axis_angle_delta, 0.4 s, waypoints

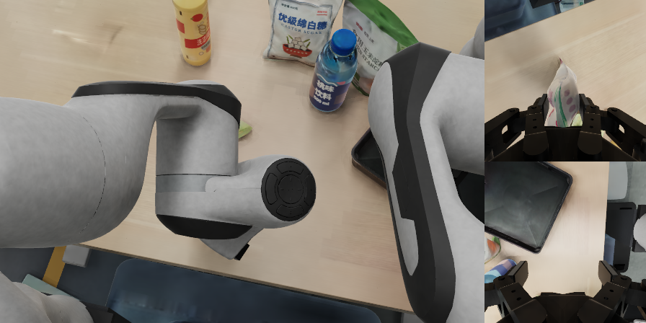R 326 -253 306, -1 2 -100, -100 1 1, 85. L 264 30 106, 21 32 -92, 32 87 38, 38. Camera -21 -70 1031, 36 8 -93, 21 -98 0

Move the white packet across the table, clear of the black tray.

left position: 0.0 0.0 0.0; gripper: 6.0
